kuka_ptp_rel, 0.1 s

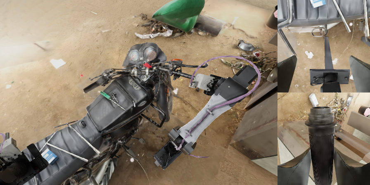R joints -88 75 111 -89 -24 -113, 50 -529 372, 43 -52 -74, 39 -63 67, 36. L joints 11 86 111 -87 6 9, 278 300 303, 47 -1 -88, 0 -100 1, 87. Camera -5 4 960, 40 -32 -86, -62 -78 0

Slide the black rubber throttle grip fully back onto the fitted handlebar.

R: PTP_REL {A1 1.07, A2 -0.30, A3 -0.53, A4 0.53, A5 0.85, A6 0.78}
R: GRIP(0.0)
